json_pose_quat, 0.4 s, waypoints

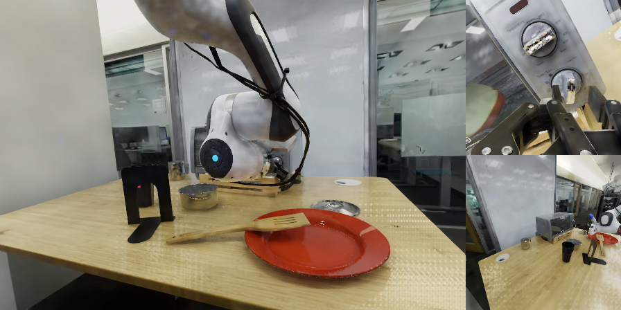R 752 -267 116, 98 -1 -20, -11 -85 -51, 35. Camera 79 -474 246, 88 46 -13, 45 -89 -7
{"arm": {"position": [0.752, -0.267, 0.116], "rotation": [0.168, -0.746, 0.214, -0.608], "gripper": 0.035}}

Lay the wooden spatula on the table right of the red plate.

{"arm": {"position": [0.709, -0.264, 0.148], "rotation": [0.168, -0.744, 0.207, -0.613], "gripper": 0.046}}
